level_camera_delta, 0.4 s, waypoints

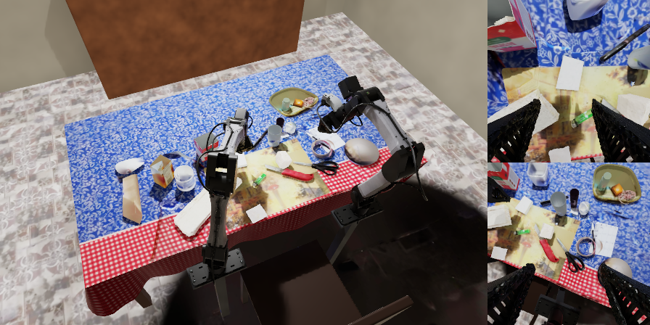R 338 963 904, -34 88 32, 74 5 67, 93. L -22 1123 888, -1 96 26, 93 -8 35, 75. Camera 1233, 0 80 60, 100 0 0

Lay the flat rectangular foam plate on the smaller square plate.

R554460512504526497501 L506520516509514511501
